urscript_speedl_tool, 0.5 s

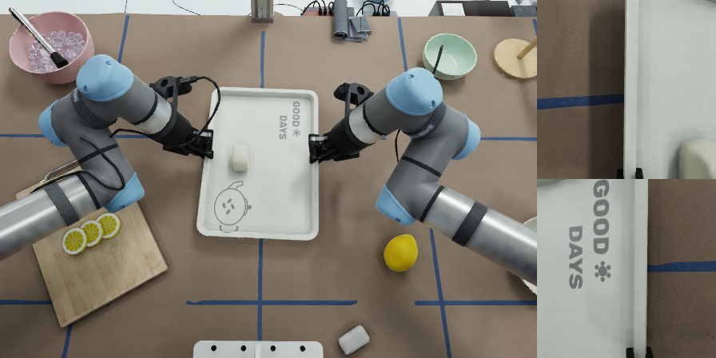R 117 747 325, -41 91 1, 91 41 -3, 12. L -140 749 337, 42 91 -2, 91 -42 -4, 11. Camera 794, 1 94 34, 100 -1 0

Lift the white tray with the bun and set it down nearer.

speedl(in_tool([0.000, 0.005, 0.010, 0.00, 0.00, 0.00]), a=5) # right
rq_move(255) # right
speedl(in_tool([0.000, -0.005, 0.012, 0.00, 0.00, 0.00]), a=5) # left
rq_move(255) # left
